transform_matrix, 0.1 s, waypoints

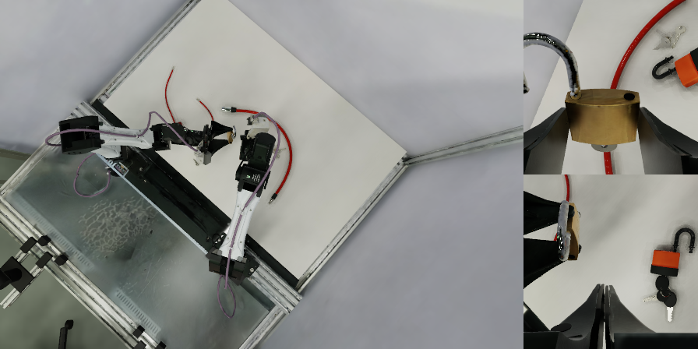R 342 -72 248, 36 62 -70, 68 -69 -26, 0. L 325 5 176, 59 -80 -13, -64 -36 -68, 48. Camera 235 -235 1277, 6 5 -100, 66 -75 0
right matrix: 0.641 0.677 0.362 0.342 0.376 -0.688 0.621 -0.072 0.669 -0.263 -0.695 0.248; gripper: 0.000
left matrix: -0.492 -0.640 0.590 0.325 -0.485 -0.361 -0.796 0.005 0.723 -0.678 -0.133 0.176; gripper: 0.048

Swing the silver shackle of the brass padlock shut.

right matrix: 0.646 0.678 0.350 0.342 0.380 -0.684 0.623 -0.072 0.662 -0.270 -0.699 0.248
left matrix: -0.489 -0.638 0.595 0.325 -0.487 -0.367 -0.793 0.005 0.724 -0.677 -0.131 0.179; gripper: 0.005
